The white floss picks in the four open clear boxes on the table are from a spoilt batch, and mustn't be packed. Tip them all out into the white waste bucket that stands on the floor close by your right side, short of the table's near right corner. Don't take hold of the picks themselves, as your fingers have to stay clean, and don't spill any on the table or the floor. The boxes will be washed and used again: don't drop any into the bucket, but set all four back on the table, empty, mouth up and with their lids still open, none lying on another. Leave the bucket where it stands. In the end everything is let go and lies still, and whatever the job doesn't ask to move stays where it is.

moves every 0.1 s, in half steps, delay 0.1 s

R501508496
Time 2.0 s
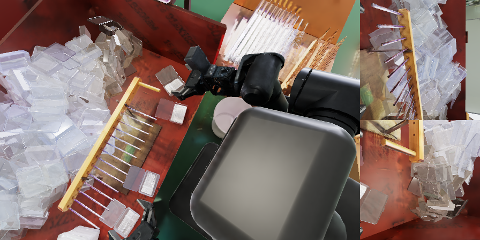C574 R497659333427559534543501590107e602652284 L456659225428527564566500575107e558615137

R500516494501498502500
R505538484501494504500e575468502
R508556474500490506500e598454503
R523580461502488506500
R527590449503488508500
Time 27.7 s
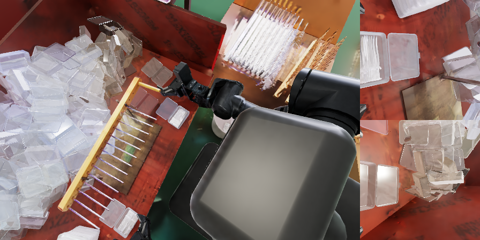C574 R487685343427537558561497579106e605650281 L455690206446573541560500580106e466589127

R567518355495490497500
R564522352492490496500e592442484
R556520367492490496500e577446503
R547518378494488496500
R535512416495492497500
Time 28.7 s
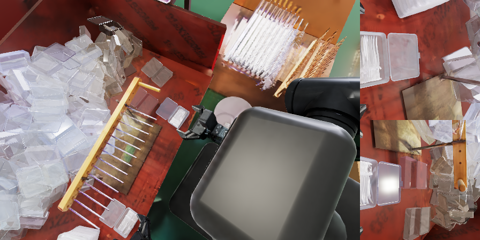C574 R502689306423541549553500585106e625637274 L455690206446573541560500580106e467590127

hold
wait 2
R492510507 L491510505
R482520515500504500500 L483522512
R477528520 L474528515
R475530521e471526520 L470528517
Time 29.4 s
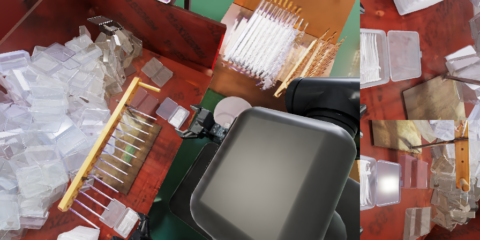C574 R499693309424541550555500583106e622640276 L452695208447574541560499580106e469594126

R480526517500502500500e477522525 L475522513
R483520512 L480516511
R491512503500500500466 L489508506501498502466
R496504501500500500466 L492500501501498502466
R499502498500500500474 L494498500501500502474
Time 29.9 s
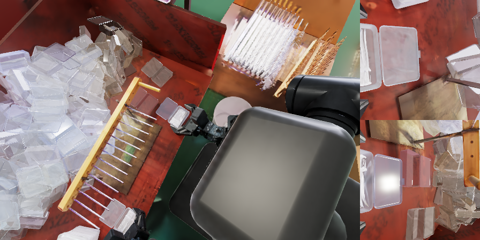C574 R496696311424541551556500583086e619643278 L450698210446574541559499580087e471599126

R500502500500500500487 L494500500499500503486
R500502500500500500487 L496498499499500503486
R500502500500500500487 L496498499500500500486
R502496499 L497492499
R503488497 L499486498
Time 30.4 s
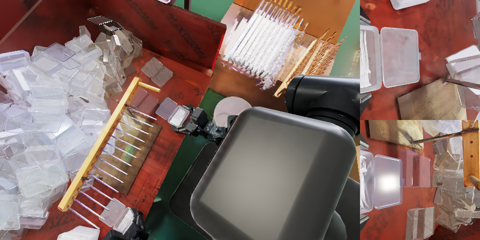C574 R496695311424541551556500583086e619642279 L449697210446573541560500580087e470597126

R503476497e510492518 L504476499
R506470498e513490521 L507472496
R503480497 L508482497
R503492497 L506496498
L506502498
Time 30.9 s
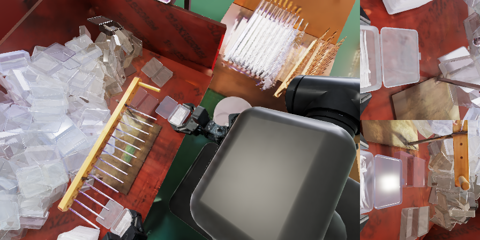C574 R497691311424540551556500583086e621641281 L449692210445573541560500580087e468594126

L504502499
L504502499
L504502499
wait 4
R513496506500494500490 L506496513
R523494511499486498490 L511492526
R551490525501474497490 L519480561507502502490
R572488533501462497490 L524476585509504501490
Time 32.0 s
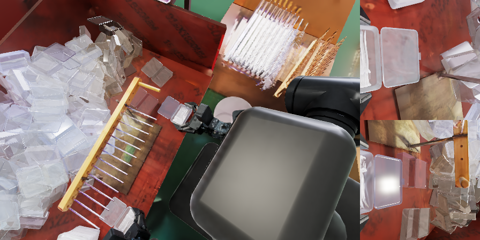C574 R501689312419541542547502589086e626634288 L453692214446574541560500580087e471601127

R598498541507452496490 L533476609511504501490
R611504541510446492490 L536476625513502502490
R624518536515444489490 L541480634515504501490
R625520532517444488490 L544486637513506500490
R628530528518446485490 L542488636510506499490e549624587
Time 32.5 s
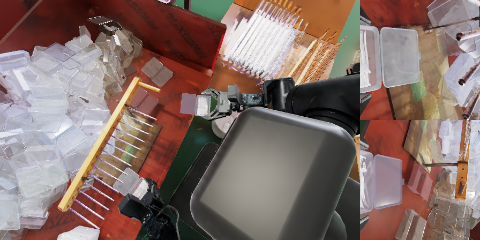C574 R530689320410543499495491599086e638610310 L466689247449571549564493576087e484630138

R626532529521446487490e503444535 L542486636511508496490e542610600
R620546531523450482490e497466528 L541488634509508495490
R613554540526454478490 L541490634507510496490
R598564545529456473490 L544490635504510499490
R588576553532462470490 L545494633502506499490
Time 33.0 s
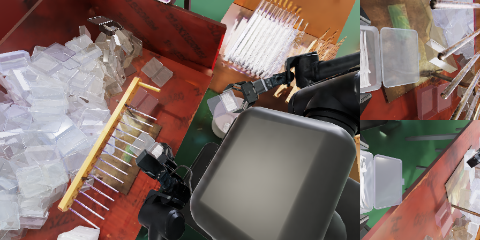C574 R556700326424559474453478585086e637600319 L477688276456570555569488571087e492650163

R574578555533466468490 L554500629498504501490e542542638
R566580558535468467490 L560506621494500502490e549528638
R561578562536472464490 L561516606491494503490
R558576565538476464490 L557526593487490506490
R552568565542476462490 L548528566489490506490
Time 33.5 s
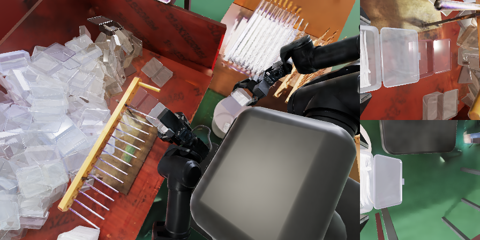C574 R577724343459590484422475557086e631600328 L493692306451573548566495575087e501657194

R547560564542476462490 L538526544493492504490
R543546559545478464490 L518524523495494504490
R541538560550478462490e495520497 L508518516496500506490
R537524553553480463490 L501512510
R531516549555482469490 L498510507
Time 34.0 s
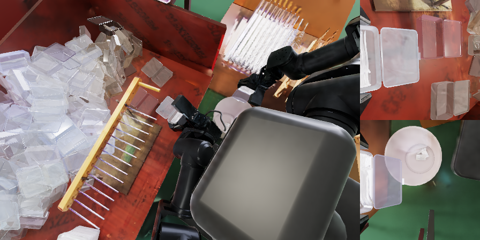C574 R591734361494597525405487529086e629607327 L497697311448574543564499577087e501655205

R526508540558484472490 L497508503501498502520
R524504534561488475490 L496504501501498502520
R522500526565490480490 L496500501501500502516
R522498522566490482490 L496500501500500500505
R517498513558492485490
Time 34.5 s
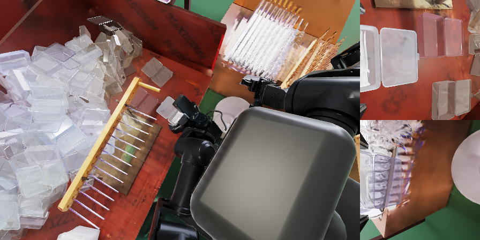C574 R598732370506569572401496512086e628621316 L498698311448573543563499577106e500655206

R513496513552494486490 L496500501
R507498508537498492490
R505500503524500496490
R499498504512500498490
hold
